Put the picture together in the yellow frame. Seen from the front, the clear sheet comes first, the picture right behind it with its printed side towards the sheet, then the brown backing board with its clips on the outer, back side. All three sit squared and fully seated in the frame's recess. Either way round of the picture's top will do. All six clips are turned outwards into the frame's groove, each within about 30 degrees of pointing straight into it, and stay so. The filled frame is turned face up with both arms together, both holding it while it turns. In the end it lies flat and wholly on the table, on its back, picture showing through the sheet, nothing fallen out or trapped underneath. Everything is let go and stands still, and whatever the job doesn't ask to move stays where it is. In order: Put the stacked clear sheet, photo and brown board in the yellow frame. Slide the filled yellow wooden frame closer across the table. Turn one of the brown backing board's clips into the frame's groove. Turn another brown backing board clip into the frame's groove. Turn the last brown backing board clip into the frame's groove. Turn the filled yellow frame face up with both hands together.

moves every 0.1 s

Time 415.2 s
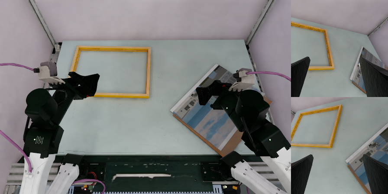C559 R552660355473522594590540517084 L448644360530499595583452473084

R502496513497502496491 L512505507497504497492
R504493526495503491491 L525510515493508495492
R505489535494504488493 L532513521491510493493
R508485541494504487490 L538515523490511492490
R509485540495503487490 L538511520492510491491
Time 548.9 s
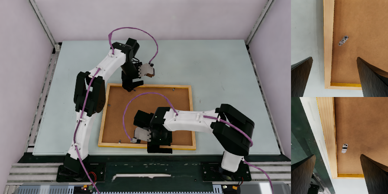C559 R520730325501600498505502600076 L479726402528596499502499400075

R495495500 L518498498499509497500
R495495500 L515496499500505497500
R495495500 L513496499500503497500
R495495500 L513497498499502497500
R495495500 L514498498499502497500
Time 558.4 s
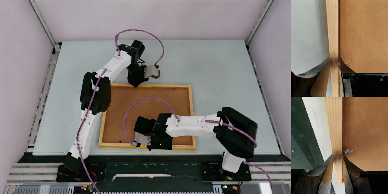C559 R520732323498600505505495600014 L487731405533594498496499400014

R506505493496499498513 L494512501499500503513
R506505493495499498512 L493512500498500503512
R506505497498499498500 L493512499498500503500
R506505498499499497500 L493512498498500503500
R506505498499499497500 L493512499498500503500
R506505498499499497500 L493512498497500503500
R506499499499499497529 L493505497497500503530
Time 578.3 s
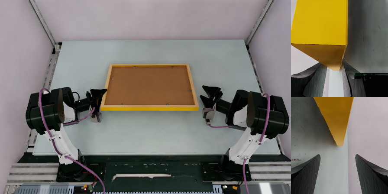C559 R563718386418516555502404530059 L451717385592509537502596471023

R497497502
R497497502
R497497502
R497497502
R497497502
R497497502
R499498502
R500498502
R500499502
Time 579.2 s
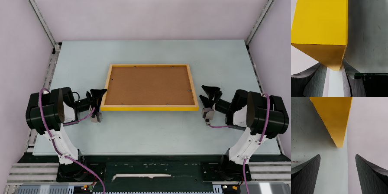C559 R562718386418515555502404529059 L451717385592509537502596471023

R500499502
R500499502
hold
hold
hold
hold
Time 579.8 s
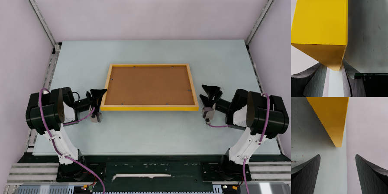C559 R562717387418515555502404529059 L451717385592509537502596471023

hold
hold
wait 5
R492500498500496501500
R483499496500493503500
R475499495500490504500
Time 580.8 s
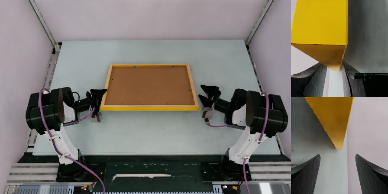C559 R560718387416515552502404529059 L451717385592509537502596471023

R471498493500488505500
R472496493501488506500
R473494494502488506500
R481494495502491505460
R489492497502494503460
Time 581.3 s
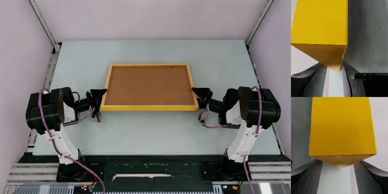C559 R550718385409510541503405530036 L451717385592509537502596471023

R497492498503497502460
R498498496499498501478
R498498496499498501478
R498498496499498501479
R498499496
R498499496
R498499495
R498498496
R498498496
R498499496
R498490496495498503490 L500492500496500499490
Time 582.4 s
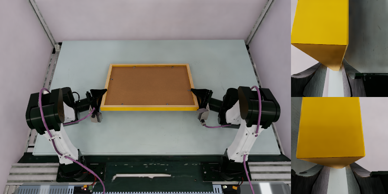C559 R550717386409509541503404528023 L451717385592509537502596471023

R498482496492498504490 L500484500493501498490
R498470496487498506490 L500472501488501496490
R498462496483498508490 L500464502484501494490
R498455497479498510490 L500458504480501492490
R498451498477498511490 L500453505478501491490
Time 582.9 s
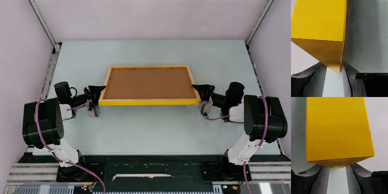C559 R550708386409510541510410543024 L451707385592511537507589455024

R498448499475498512490 L500451506476501490490
R498447498474497513490 L500450506475501489490
R498451498474497513490 L501453506475501489490
R497454497475496513490 L501456506475501489490
R496457497475495513490 L501459506476501489490
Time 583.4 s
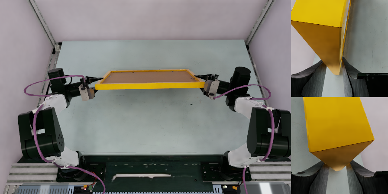C559 R550694390409511540521430568026 L451693387593511535517570431025

R496459496475495513490 L501462506475501489490
R496461497474495513490 L501464507474501490490
R496463497474495512490 L501465508474501490490
R496465498473494512490 L502468510473501490490
R496468500474494511490 L502474512473501491490
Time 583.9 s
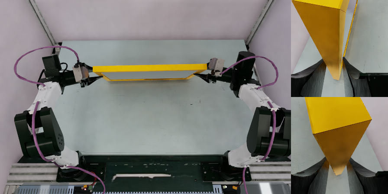C559 R550684394408513537528457585027 L451681390593512534525544414026

R496471501474494511490 L502478513473501491490
R496473501475495511490 L502479513474501492490
R496476499475495511490 L502483511474501492490
R496478498475495511490 L503485511474501492490
R497481497475496511490 L503490509473500493490
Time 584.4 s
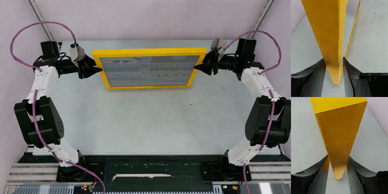C559 R550679399407517533532488594027 L450676395594514530529513405027

R497484496475496511490 L503493508473500493490
R497488494475497511490 L503497507474500494490
R497491494474497510490 L503500507474500494490
R497495493474498510490 L503506506473499494490
R497499493473499510490 L503509505472499495490
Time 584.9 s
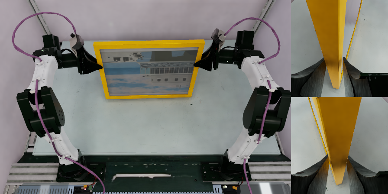C559 R550680401407521529533518593028 L450677398595517527530482406027

R497504492472500510490 L503512505472498495490
R497508492471500509490 L504514505472498496490
R497512493471500508490 L503517505472498496490
R497515494471501507490 L504518506472498497490
R496517493471501506490 L504520506472498498490
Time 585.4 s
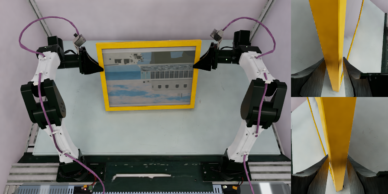C559 R550686402406523526534547581028 L450684399595520525531451418027

R496518493471502506490 L504521506472498498490
R496519495471502505490 L503523506473498499490
R496519495472502504490 L503524506473497499490
R496522497472502503490 L503529506473497500490
R495524497472503502490 L503532506473497501490
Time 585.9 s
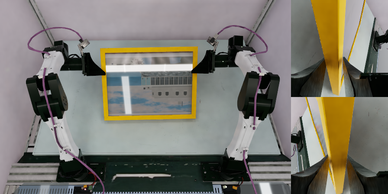C559 R550698402407529521535572560028 L450695400594526521533427440027

R495528497472503501490 L503538507473496502490
R495532497472504500490 L502542507473496503490
R494534497472504499490 L501545507473496504490
R494535496472504498490 L501547507473495505490
R493534495473505497490 L500548507474495507490
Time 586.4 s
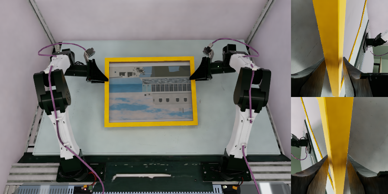C559 R551715403408537516540586531028 L451712401594532515535412469027

R493532495473505496490 L499546506475494509490
R492525494479504497490 L498540506481495509490
R492519495484502498490 L498537507486497509490
R492515496488501499490 L497535506490498508490
R492514496490501499490 L497536506492499507490
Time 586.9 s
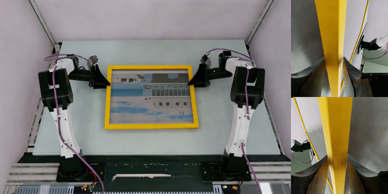C559 R551728402411544512545589511029 L451723401592537512538408490028

R491514497491500499490 L497536506493499507490
R491515497491500500490 L497536506494499508490
R491506497493500500490 L498527506496500509490
R490498497496499499490 L498519506499500509490
R489497497496499499514 L499515505499501509514
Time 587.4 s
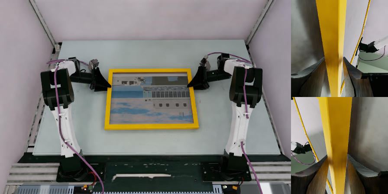C559 R551732402412546511546589503029 L451728401592538512539408498028

R489495497496499498500 L500514504499501510500
R488493497496499498518 L500512503498501510518
R490496496498498496508 L499507504501501508506
R498498495499498492506 L490506505503501510505
R504499495500498488500 L479507505505502514500
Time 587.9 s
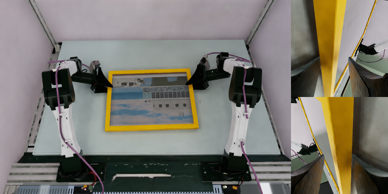C559 R550730403412546510546589497046 L452730401589544510544410506046

R510500494501498484500 L470509505506502517500
R517501494501499482500 L462509506506502520500
R523501495500500480500 L456511507508502522500
R529500495500500479500 L450512508509502524500
R530488495501501481507 L452499508511502522506
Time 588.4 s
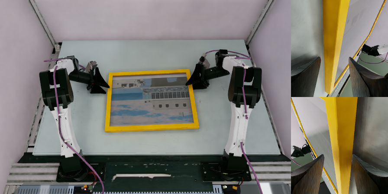C559 R551731402418557509557582497047 L446730400584553508552416512048

R531476495503502482507 L456485509513502522506
R531465495504503484509 L461473509514503521508
R531456496505503486505 L463462510515502520500
R528449497505503489507 L465457510515502519506
R525447496505503491500 L465458508514501518500
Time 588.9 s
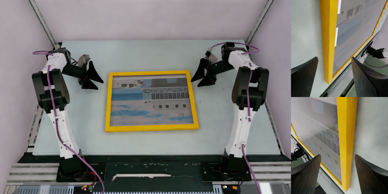C559 R559722403428569513569572497058 L439719401577563512562422509058

R519460494503502493500 L469473507511502516500
R514472492502501495500 L473487506509502514500
R511483492501500497500 L477499505508503512500
R509487492 L478504505507503511500
R509487494 L479504506508503511500
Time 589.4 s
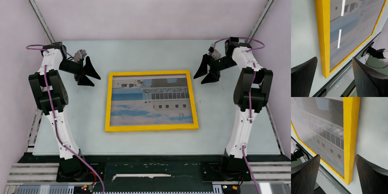C559 R561717403431571514572570497060 L437712400575565513565424509059

R509487495 L479504507509503511500
R509487495 L479504508509503511500
R509487496 L479504509509503511500
R509487496 L479504509510503510500
R508487496 L479504509510503510500
R509487496 L479503509510503510500
R509487496 L479503509510503510500
R509487496 L479503509510503510500
R509487496 L479504509510503510500
R500500500500500500500 L500500500500500500500
R500500500 L500500500
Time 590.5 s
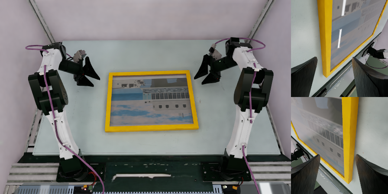C559 R561717402431571514572570496060 L437713400574566513565425510059

hold
L498501501
L497503501503502502500
L496503502504502502500
L496503502504502503500
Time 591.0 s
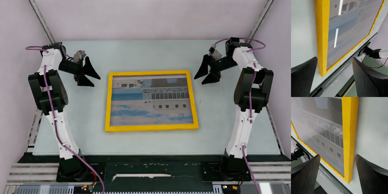C559 R561717402431571514572570496060 L437712400575565513563424513059

L496503502504502503500
L496504502504503503500
L495504502504503503500
L495504502505503503500
L495504502505503503500
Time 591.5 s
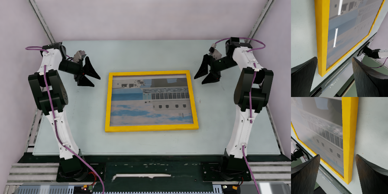C559 R561717402431571514572570497060 L437712400575565513563424514059

L495504502505503503500
L495504502505503503500
L495504502505503503500
L495504502505503503500
L496504502505503503500
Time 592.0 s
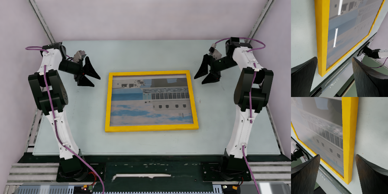C559 R561717402431571514572570497060 L437712400575565513563424514059

done
